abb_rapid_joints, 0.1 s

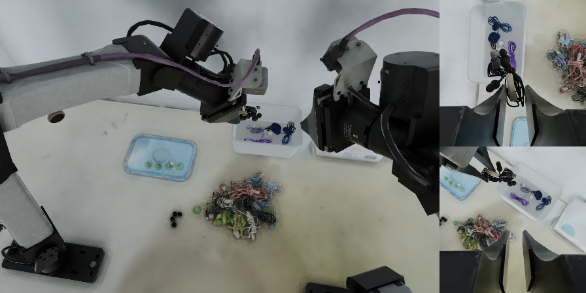R joints 25 52 59 -38 -12 -5, 243 -160 270, 67 55 -50, 62 -79 -3, 16. L joints -40 99 81 -28 26 38, 313 -28 177, 19 -74 -65, -98 -10 -17, 23. Camera -107 -58 715, 53 8 -85, 16 -99 0
T_ROB_R: MoveAbsJ [25.1,52.2,59.3,-37.6,-12.3,-5.2], vmax, fine, tool0;
T_ROB_R: g_MoveTo 16.4;
T_ROB_L: MoveAbsJ [-40.4,99.3,81.2,-28.3,26.1,38.0], vmax, fine, tool0;
T_ROB_L: g_MoveTo 22.9;

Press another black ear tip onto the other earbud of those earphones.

T_ROB_R: MoveAbsJ [15.3,48.9,56.8,-41.6,-17.2,-7.8], vmax, fine, tool0;
T_ROB_L: MoveAbsJ [-41.8,109.6,95.2,-37.5,19.8,34.7], vmax, fine, tool0;
T_ROB_L: g_MoveTo 12.3;
